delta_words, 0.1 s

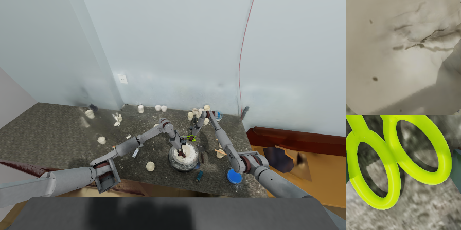R 173 869 557, -10 99 8, 60 0 80, 66. L 87 776 382, 44 89 -11, -12 -6 -99, 70. Base. Camera 878, 0 73 69, 100 0 0

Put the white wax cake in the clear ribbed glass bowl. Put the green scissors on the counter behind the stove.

R right 0 tipaway 0 close 35 L tipaway 0 close 36 B500500500
